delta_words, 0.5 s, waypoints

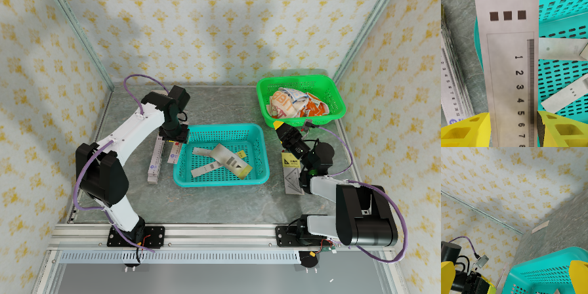R 211 647 452, -60 -9 79, 34 87 36, 92. L -158 711 437, 2 99 14, 99 0 -16, 34. Camera 855, 0 87 50, 100 0 0

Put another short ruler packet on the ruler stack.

R left 10 up 8 away 3 tipaway 5 tipleft 4 close 1 L left 20 up 12 near 2 tipaway 1 ccw 6 close 6
